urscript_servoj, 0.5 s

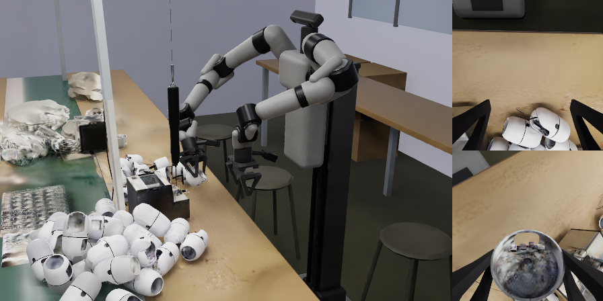R joints -49 42 -69 -89 -17 -28 -47, 392 -30 107, -12 53 -84, 57 73 38, 70. L joints -59 72 -68 -106 -51 -57 -46, 337 262 172, -3 0 -100, 1 100 0, 89. Camera 930 1692 857, -33 -88 -34, -94 35 0
servoj([-0.8542, 0.7261, -1.2100, -1.5483, -0.2964, -0.4867, -0.8245]) # right
rq_move(58) # right
servoj([-1.0298, 1.2571, -1.1843, -1.8514, -0.8931, -0.9986, -0.8080]) # left
rq_move(2) # left

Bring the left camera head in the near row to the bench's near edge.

servoj([-0.7787, 0.7251, -1.2041, -1.5770, -0.1164, -0.3867, -0.7824]) # right
rq_move(88) # right
rq_move(3) # left
